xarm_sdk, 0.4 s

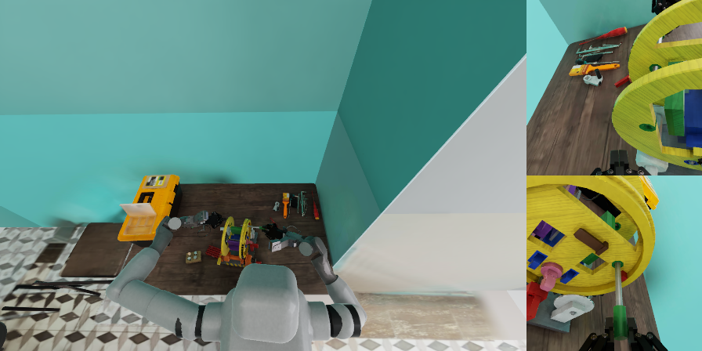R 414 6 187, 48 81 -35, 69 -10 72, 14. L 475 228 179, 27 -87 -40, -94 -15 -31, 0. Camera -48 -1 1192, 64 1 -77, 0 -100 -1
right.set_servo_cartesian([413.7, 5.8, 187.2, 115.7, -37.1, 133.2])
right.set_gripper_position(166)
left.set_servo_cartesian([474.9, 228.1, 178.6, -142.4, -59.3, -114.7])
left.set_gripper_position(0)

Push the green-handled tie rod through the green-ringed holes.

right.set_servo_cartesian([415.9, 18.0, 187.2, 115.6, -37.2, 133.1])
right.set_gripper_position(0)
left.set_servo_cartesian([475.0, 228.0, 178.9, -142.4, -59.2, -114.7])
